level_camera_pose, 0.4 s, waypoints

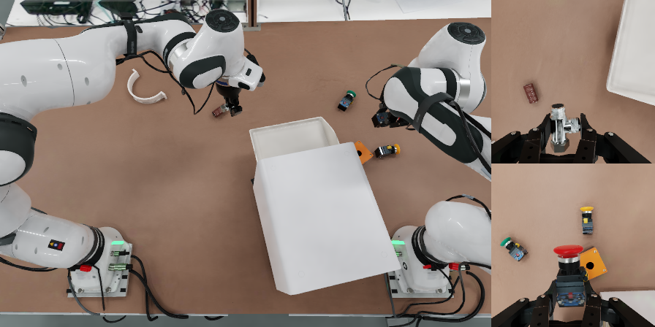R 403 796 441, -2 100 3, 17 3 -99, 39. L -65 805 491, -1 100 1, 38 2 -93, 41. Camera 1035, -2 94 35, 100 2 0
R601699360498600503517503401039 L484701373499600501538502407041

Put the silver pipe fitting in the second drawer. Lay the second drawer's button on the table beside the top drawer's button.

R618713359500600500518500402000 L498698370499600500536501407000
